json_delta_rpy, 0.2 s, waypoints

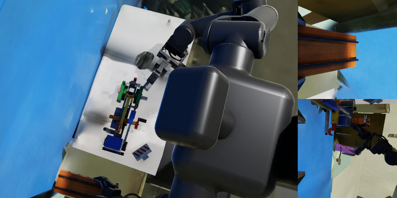R 208 -134 159, 29 94 19, -17 -15 97, 76. L 284 315 75, 82 4 -57, 5 -100 0, 82. Camera 124 99 1150, 6 -18 -98, -95 -32 0

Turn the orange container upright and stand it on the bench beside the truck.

{"right": {"position": {"x": -0.2, "y": 0.1, "z": 0.0}, "grip": 0.73}, "left": {"position": {"x": 0.2, "y": -0.5, "z": 2.2}, "rotation": {"roll": -0.1, "pitch": -0.2, "yaw": 0.1}, "grip": 0.39}}
